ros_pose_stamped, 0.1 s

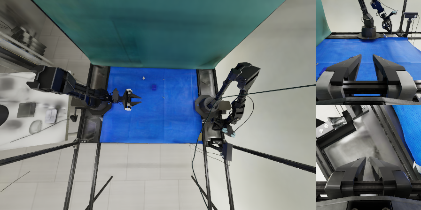R -200 -503 44, -47 21 -86, 46 89 -3, 4. L 1 108 163, 1 -100 3, -100 -1 -1, 19. Camera -163 2 786, 21 -4 -98, 2 -100 5
right_pose: {position: {x: -0.2000, y: -0.5033, z: 0.0443}, orientation: {x: -0.232, y: -0.935, z: -0.050, w: 0.262}}
right_gripper: {position: 0.0039}
left_pose: {position: {x: 0.0014, y: 0.1077, z: 0.1631}, orientation: {x: 0.492, y: -0.492, z: 0.512, w: 0.503}}
left_gripper: {position: 0.0188}

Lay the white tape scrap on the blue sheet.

right_pose: {position: {x: -0.2022, y: -0.5028, z: 0.0467}, orientation: {x: -0.234, y: -0.935, z: -0.050, w: 0.263}}
right_gripper: {position: 0.0000}
left_pose: {position: {x: 0.0014, y: 0.1090, z: 0.1612}, orientation: {x: 0.494, y: -0.492, z: 0.510, w: 0.503}}
left_gripper: {position: 0.0181}
